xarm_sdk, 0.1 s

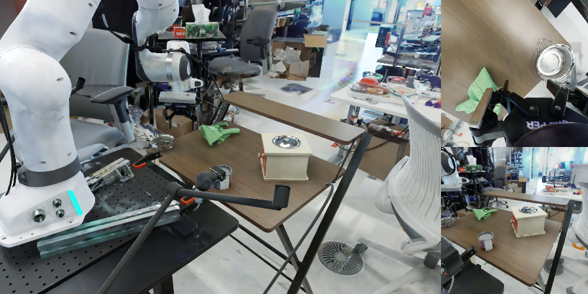R 525 246 64, -2 -2 -100, -69 73 0, 89. Camera -113 -724 600, 58 66 -47, 75 -66 0
arm.set_servo_cartesian([525.1, 246.0, 63.9, 179.8, -1.5, -136.6])
arm.set_gripper_position(850)

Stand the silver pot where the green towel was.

arm.set_servo_cartesian([479.3, 244.6, 67.8, 180.2, -0.1, -134.7])
